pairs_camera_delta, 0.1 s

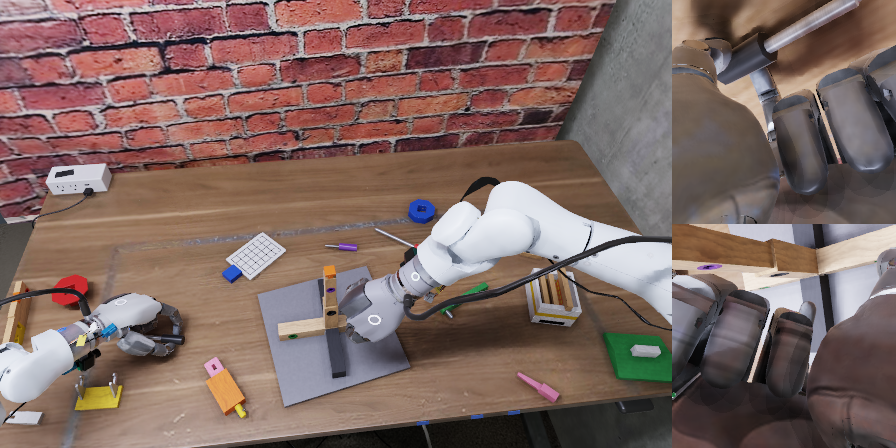R 57 159 852, -16 -2 99, 87 -47 13, 58, tips -65 -132 232, -62 -200 233, -26 -147 132, -5 -150 127, 11 -158 120. L -324 232 933, 25 65 72, 6 -75 65, 17, tips -69 155 214, -69 180 215, -34 149 119, -14 153 120, 4 157 115. Camera 873, 0 -65 -76

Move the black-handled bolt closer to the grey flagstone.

R: position x=+0 y=+0 z=+0 rotation rx=+0.0 ry=+0.0 rz=+0.0 grip=+2 thumb thumb_x=+0 thumb_y=-1 thumb_z=+0 index index_x=+0 index_y=+0 index_z=+0 ring ring_x=+0 ring_y=+0 ring_z=+0 | L: position x=+0 y=+3 z=+3 rotation rx=-0.9 ry=-0.1 rz=+0.1 grip=-17 thumb thumb_x=+0 thumb_y=+0 thumb_z=+0 middle middle_x=+0 middle_y=+0 middle_z=+0 little little_x=+0 little_y=+0 little_z=+0
